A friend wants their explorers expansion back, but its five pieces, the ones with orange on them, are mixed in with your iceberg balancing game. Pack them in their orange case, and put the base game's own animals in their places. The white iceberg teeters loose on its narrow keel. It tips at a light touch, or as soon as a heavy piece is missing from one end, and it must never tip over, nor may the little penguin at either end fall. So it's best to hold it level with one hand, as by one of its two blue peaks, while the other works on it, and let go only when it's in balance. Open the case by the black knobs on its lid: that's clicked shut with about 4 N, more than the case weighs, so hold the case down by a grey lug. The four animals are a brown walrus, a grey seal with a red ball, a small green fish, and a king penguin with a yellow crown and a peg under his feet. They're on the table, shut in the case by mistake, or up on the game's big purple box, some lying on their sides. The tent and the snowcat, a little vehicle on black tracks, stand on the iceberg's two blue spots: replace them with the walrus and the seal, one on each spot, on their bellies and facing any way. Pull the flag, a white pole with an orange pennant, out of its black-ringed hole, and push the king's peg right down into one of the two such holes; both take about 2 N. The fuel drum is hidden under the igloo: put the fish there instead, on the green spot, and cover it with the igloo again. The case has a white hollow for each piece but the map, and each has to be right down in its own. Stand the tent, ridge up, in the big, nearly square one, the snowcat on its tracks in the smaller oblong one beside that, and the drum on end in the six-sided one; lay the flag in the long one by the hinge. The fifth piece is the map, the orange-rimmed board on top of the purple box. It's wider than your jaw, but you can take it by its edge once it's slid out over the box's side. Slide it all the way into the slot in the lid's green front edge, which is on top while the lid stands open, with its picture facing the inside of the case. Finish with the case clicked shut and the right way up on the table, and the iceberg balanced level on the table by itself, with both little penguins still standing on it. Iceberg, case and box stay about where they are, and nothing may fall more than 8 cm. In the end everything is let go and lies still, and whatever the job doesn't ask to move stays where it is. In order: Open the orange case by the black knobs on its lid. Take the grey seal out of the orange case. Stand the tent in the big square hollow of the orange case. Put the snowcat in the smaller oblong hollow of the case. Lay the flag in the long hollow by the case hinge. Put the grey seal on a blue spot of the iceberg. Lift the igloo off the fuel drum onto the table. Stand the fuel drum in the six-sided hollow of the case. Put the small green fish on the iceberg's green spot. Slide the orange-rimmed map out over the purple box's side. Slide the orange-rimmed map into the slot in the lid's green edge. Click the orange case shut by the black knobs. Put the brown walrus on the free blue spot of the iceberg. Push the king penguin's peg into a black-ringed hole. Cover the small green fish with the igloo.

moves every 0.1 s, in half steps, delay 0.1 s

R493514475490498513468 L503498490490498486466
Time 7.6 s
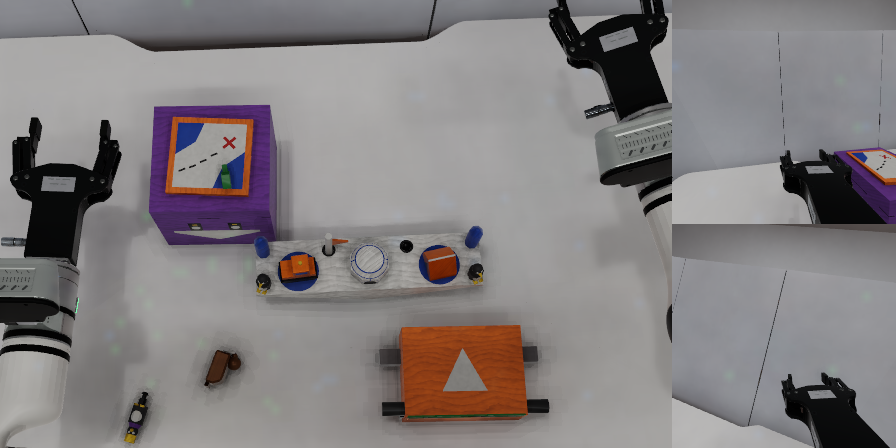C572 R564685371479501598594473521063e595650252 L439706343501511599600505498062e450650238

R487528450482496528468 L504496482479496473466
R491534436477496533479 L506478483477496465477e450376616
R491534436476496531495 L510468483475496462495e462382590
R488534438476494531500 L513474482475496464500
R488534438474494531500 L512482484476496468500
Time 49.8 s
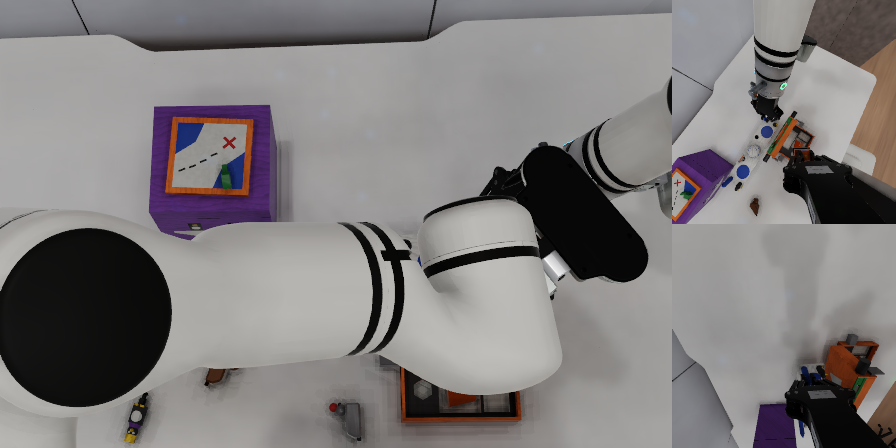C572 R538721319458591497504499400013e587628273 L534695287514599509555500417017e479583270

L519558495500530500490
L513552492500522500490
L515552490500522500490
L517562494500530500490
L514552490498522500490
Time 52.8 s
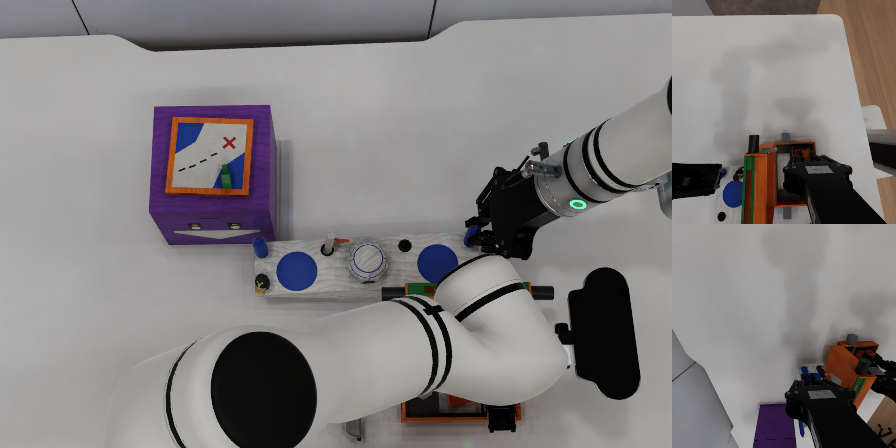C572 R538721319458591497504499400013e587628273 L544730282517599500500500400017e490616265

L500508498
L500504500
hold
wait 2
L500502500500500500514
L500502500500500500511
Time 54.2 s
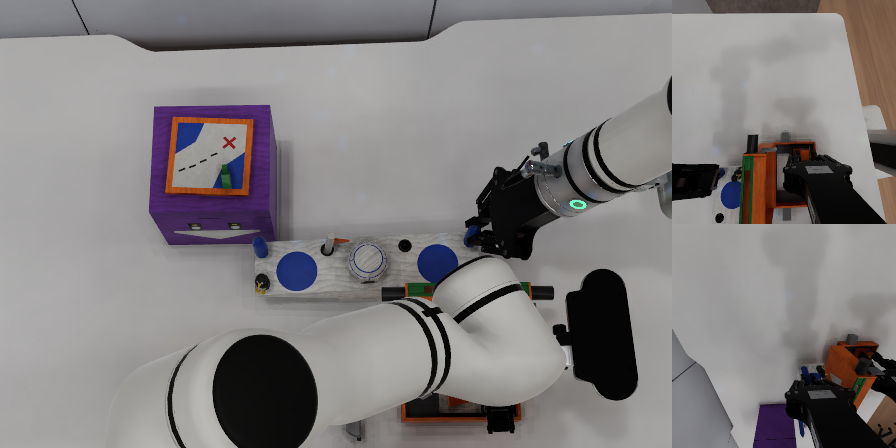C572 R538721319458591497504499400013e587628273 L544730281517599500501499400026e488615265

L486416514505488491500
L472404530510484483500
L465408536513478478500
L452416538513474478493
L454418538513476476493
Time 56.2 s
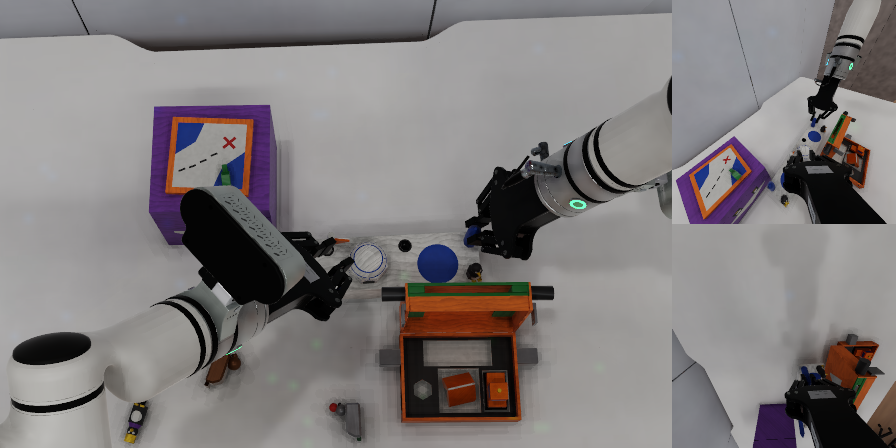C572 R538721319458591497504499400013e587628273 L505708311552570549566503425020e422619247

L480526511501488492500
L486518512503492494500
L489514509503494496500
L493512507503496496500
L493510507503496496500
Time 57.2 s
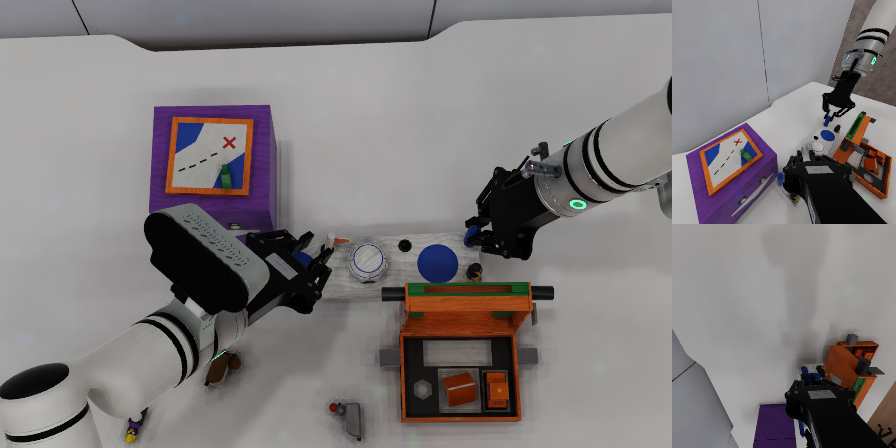C572 R538721319458591497504499400013e587628273 L499715315552565556574499433020e423631238

hold
hold
L503502506
L507506509
L512512514
L516516514
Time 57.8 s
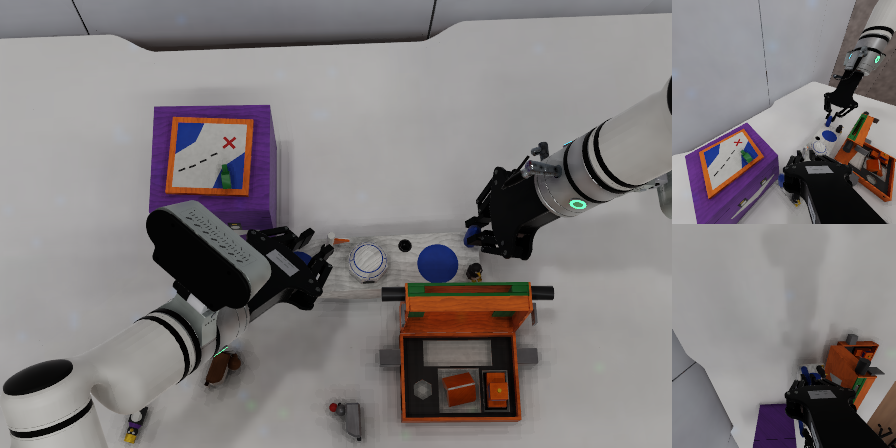C572 R538721319458591497504499400013e587628273 L500716316551564557574500433020e424632239

L513512512
L509506507
L504502503500500498480
L502500500500500498480
L500500500500500500491
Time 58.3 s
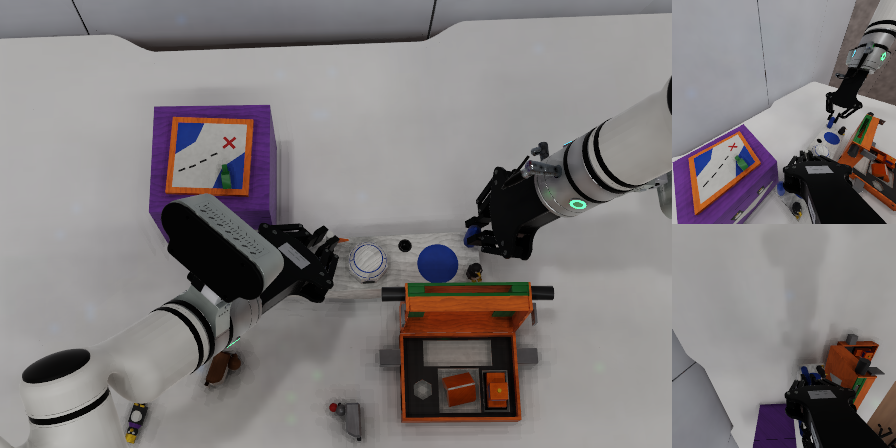C572 R538721319458591497504499400013e587628273 L502718318552564556574499433008e426634240

hold
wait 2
L498492500
L498484500
L500446500
L500412500
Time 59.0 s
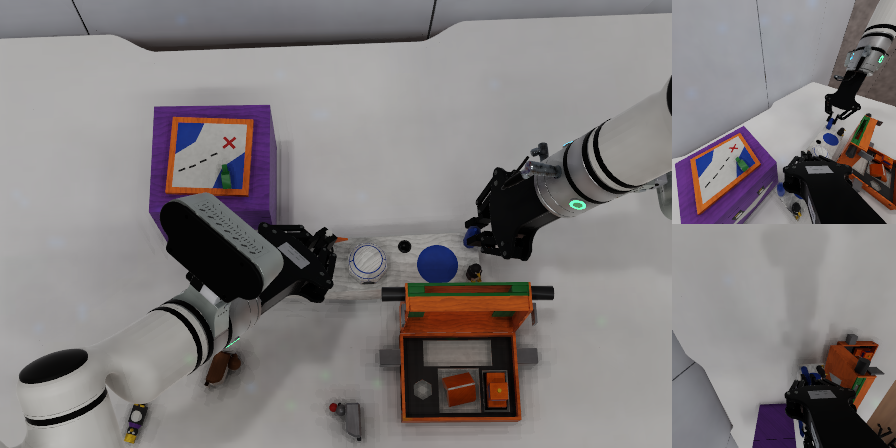C572 R538721319458591497504499400013e587628273 L502715318552564556574499433005e425631241

L508420483488494498496
L515450466476488501496
L523474447469486502496
L526482441467486502496
L531488438467482502496
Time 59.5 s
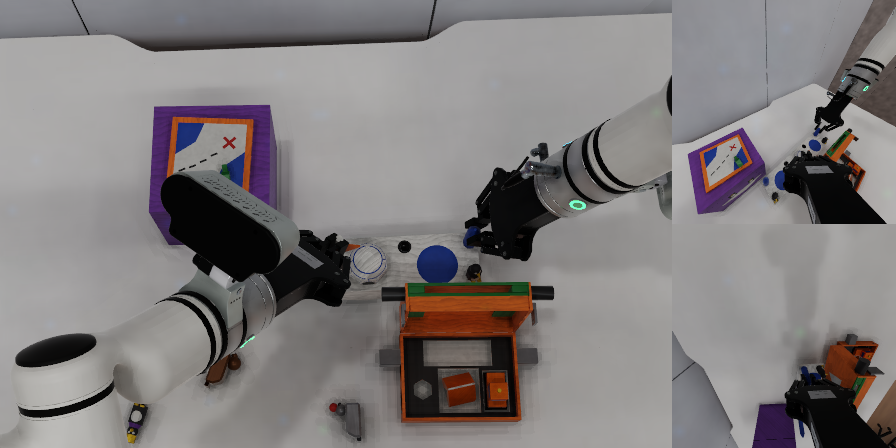C572 R538721319458591497504499400013e587628273 L505702310547573549580488441006e422619247

L535486438470480500496e525498526
L528490459482490500496
L531494464486488496496
L538496455485480494496
L552494445485484492496
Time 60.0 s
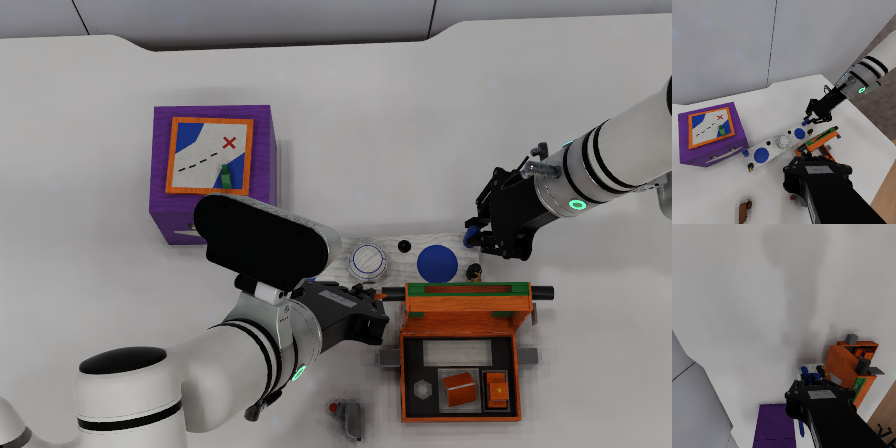C572 R538721319458591497504499400013e587628273 L512700297541582540588476458006e427619252

L528498470473454478496
L509498493460420464496
L498502500455408460496
L501502496455408458496
L500500498453408457496
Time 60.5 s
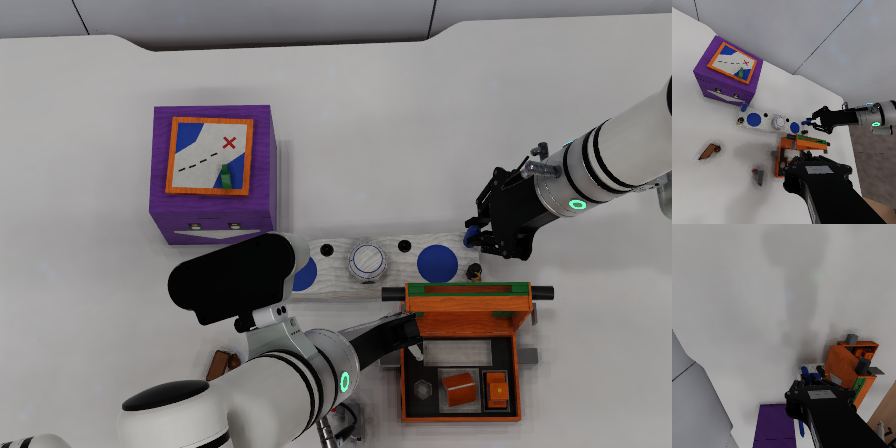C572 R538721319458591497504499400013e587628273 L517699293541583538583449522006e432633247

L500500498453408457496
L525512481466436471496
L545524464476464487496
L543518469485482492496
L532534490495484489496
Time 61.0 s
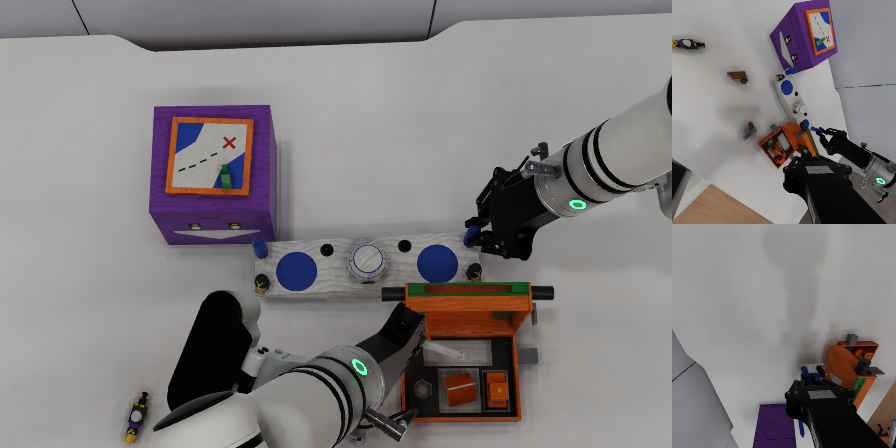C572 R538721319458591497504499400013e587628273 L522702288540584536539449576006e442646239

L528556504498478486496
L527558498496482485496
L524556505500484484496e501518460
L519560509502484482496e497514459
L513560506502486486496
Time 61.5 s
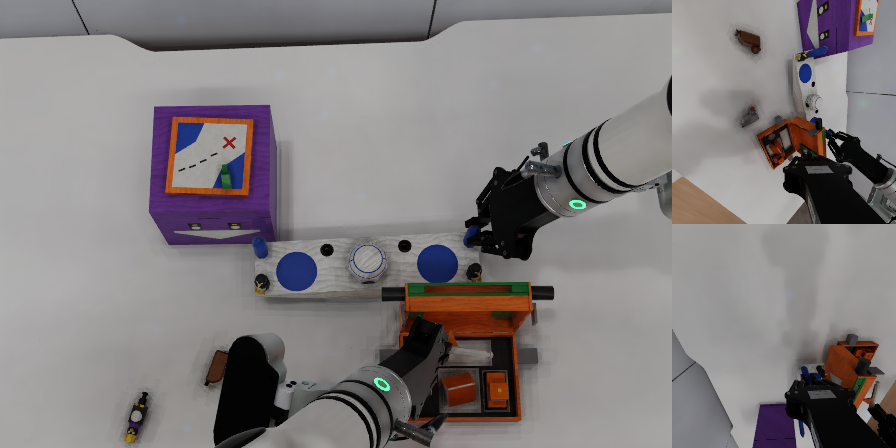C572 R538721319458591497504499400013e587628273 L529714290545579541521446582006e446653230

L510536503501492490496
L506528501
L502530500
L500530498e499498508
L504522499e498496514
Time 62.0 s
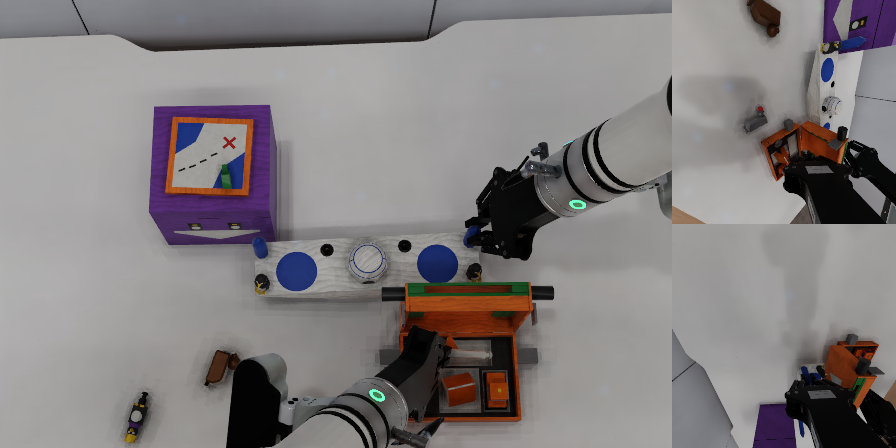C572 R538721319458591497504499400013e587628273 L530724290547577544513444582005e447655225

L502518502
L502516502
L502514500
L504512499
L502514500
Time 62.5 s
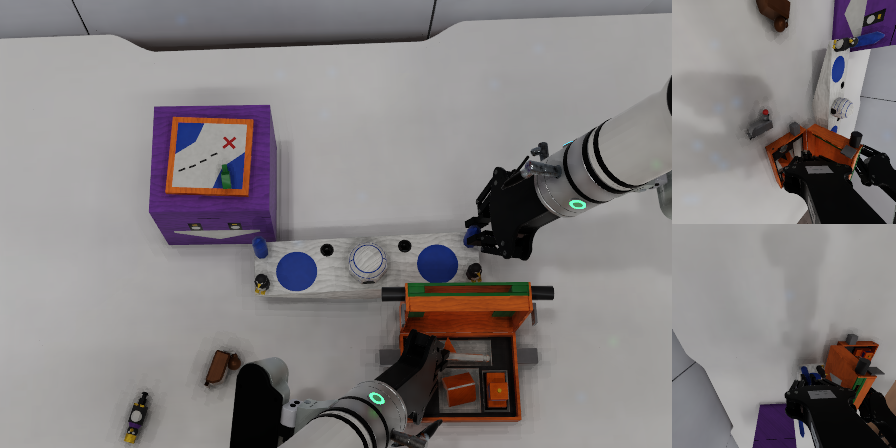C572 R538721319458591497504499400013e587628273 L530728290547577544514444582005e447654226

L502512500e498494514
L502504498e496494514
hold
hold
hold
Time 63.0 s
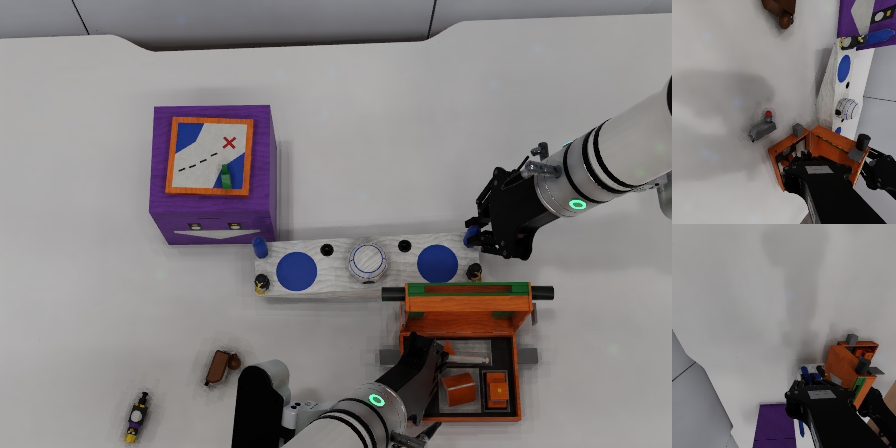C572 R538721319458591497504499400013e587628273 L530730290547577544514444582005e447654227

hold
L502500500
L504504503
L502510502
L502512500
L500508498
L500506498e496494514
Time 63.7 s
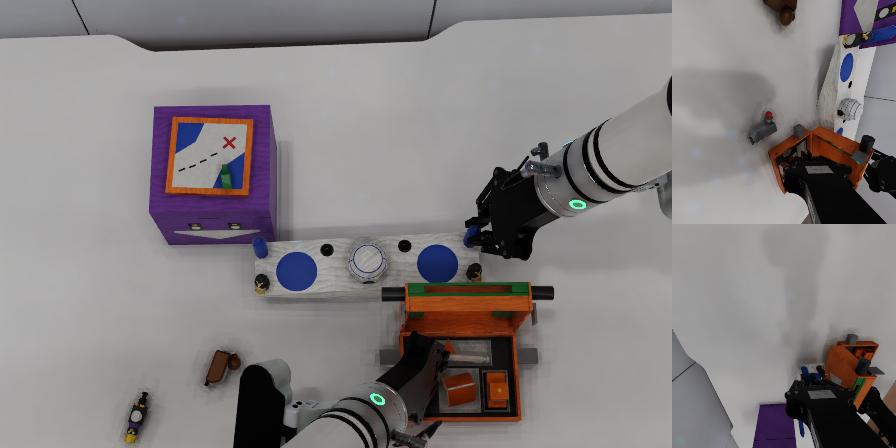C572 R538721319458591497504499400013e587628273 L531732291547576544514444582006e447654228

L500504498498500500514e496494514
L498502502500502502511
L500500502500500500508
hold
hold
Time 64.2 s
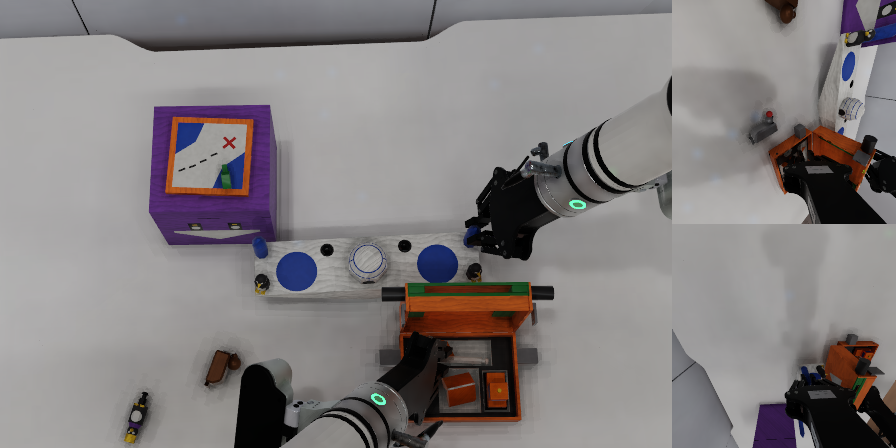C572 R538721319458591497504499400013e587628273 L531732291547576544514444582016e447653229

hold
L502492498
L505484497
L501452490495498495500
L496428485487498490500
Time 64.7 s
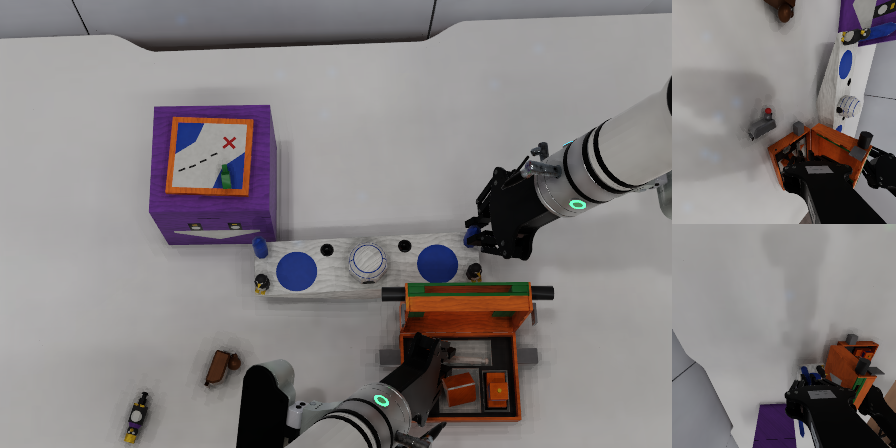C572 R538721319458591497504499400013e587628273 L532729290548577543513445583016e445652230

L478426483480498481537e431450535
L458438480473498476537
L438460477471498478525
L439468476471498476506
L442492468471498476500
